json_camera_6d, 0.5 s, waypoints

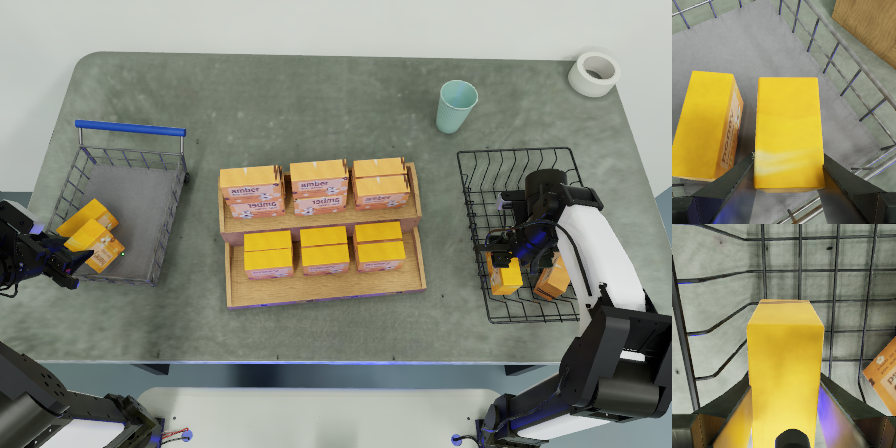R 323 76 863, -3 42 91, 100 0 4, 33. L -441 42 790, 36 -15 92, 83 50 -25, 33. Camera 883, 3 -43 -90
{"right": {"position": [0.323, 0.076, 0.863], "rotation": [-0.017, -0.906, 0.423, 0.999, -0.001, 0.037], "gripper": 0.033}, "left": {"position": [-0.441, 0.042, 0.790], "rotation": [0.422, -0.853, -0.307, 0.831, 0.499, -0.247], "gripper": 0.033}}

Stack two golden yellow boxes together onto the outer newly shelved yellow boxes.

{"right": {"position": [0.325, 0.037, 0.805], "rotation": [0.300, -0.858, 0.418, 0.953, 0.284, -0.101], "gripper": 0.019}, "left": {"position": [-0.378, 0.003, 0.750], "rotation": [-0.015, -1.000, 0.026, 0.936, -0.024, -0.350], "gripper": 0.019}}
